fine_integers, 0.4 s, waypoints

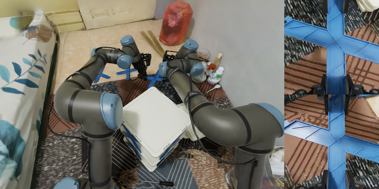R 730 -50 173, 1 37 -93, 100 0 0, 29. L 730 80 163, 0 -37 -93, -100 -1 0, 30. Camera 28 -15 943, 57 10 -81, 17 -99 0
73014,-4964,17289,-20169,-20116,-3954,2934,72994,8015,16258,20187,-20028,3887,3009

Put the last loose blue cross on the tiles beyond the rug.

73020,-5243,18266,-20154,-20068,-3856,4833,72992,8010,16270,20196,-20005,3857,10
